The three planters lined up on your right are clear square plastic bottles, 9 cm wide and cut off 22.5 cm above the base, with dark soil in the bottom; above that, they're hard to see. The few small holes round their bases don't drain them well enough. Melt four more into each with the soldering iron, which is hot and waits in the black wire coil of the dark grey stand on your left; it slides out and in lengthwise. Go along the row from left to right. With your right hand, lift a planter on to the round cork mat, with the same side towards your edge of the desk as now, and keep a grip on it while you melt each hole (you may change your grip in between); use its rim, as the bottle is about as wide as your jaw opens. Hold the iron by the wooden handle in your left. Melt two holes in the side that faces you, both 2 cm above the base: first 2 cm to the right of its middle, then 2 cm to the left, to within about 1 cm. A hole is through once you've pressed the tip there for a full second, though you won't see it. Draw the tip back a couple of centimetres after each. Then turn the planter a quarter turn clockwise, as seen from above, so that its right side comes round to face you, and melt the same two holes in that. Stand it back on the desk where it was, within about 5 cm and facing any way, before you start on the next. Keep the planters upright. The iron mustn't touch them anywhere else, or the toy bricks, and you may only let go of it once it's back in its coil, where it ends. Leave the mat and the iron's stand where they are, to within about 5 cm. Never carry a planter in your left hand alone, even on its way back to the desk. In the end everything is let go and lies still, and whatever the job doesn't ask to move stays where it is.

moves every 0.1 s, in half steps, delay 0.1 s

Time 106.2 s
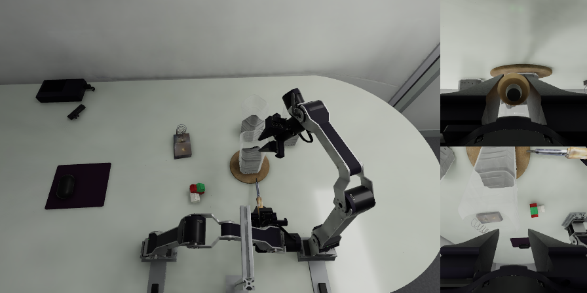C559 R532688361442581498501499400044 L537737320499561579400498500024

R505500504501484496500
R506498507
R509498505
R507500503
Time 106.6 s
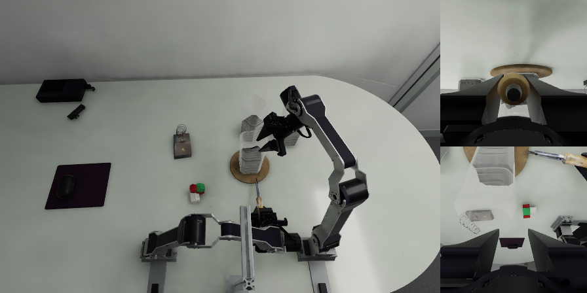C559 R532688361442581494508499400044 L537737320499561579400498500024

R507502503
R507502503
R506500502
R506500502
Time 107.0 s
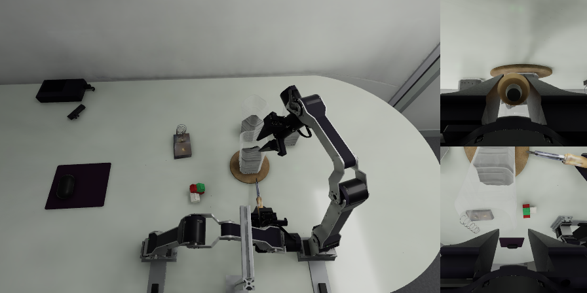C559 R532688361442581494509499400044 L537737320499561579400498500024

R504500501
hold
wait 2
R494512500
R487524500
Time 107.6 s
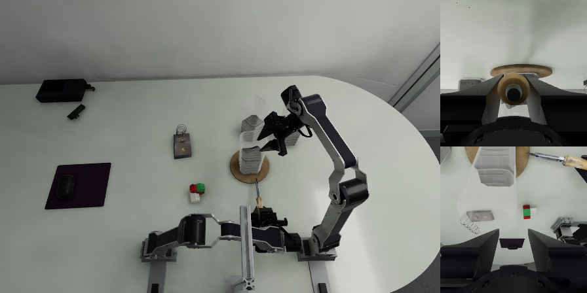C559 R533688361442582495509499400044 L537737320499561579400498500024

R481536499500502500500
R475540497
R476538495499502502500
R478534496
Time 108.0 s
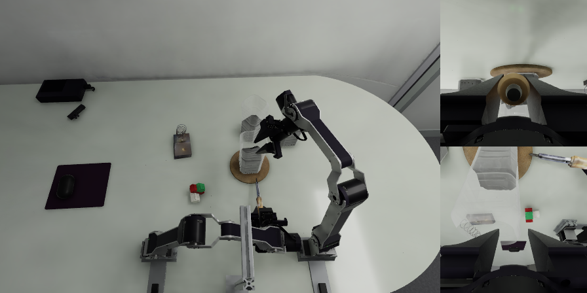C559 R529696362442582495507499400044 L537737320499561579400498500024

R487518495
R493506495500500500460
R496498499502502501460
R496496499502500501471
